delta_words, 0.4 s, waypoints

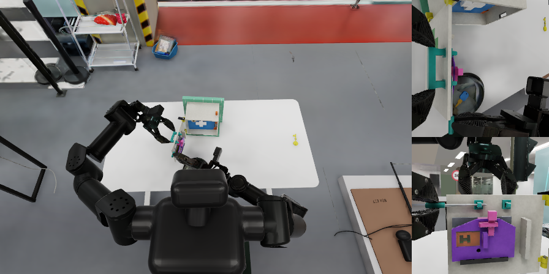R -163 1076 495, -87 12 48, 13 99 -2, 8. L -182 1077 601, 62 76 -18, -25 -3 -97, 63. Camera 1256, -1 87 49, 100 1 0

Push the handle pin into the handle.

R right 8 away 28 tipleft 2 close 7 L left 1 close 41
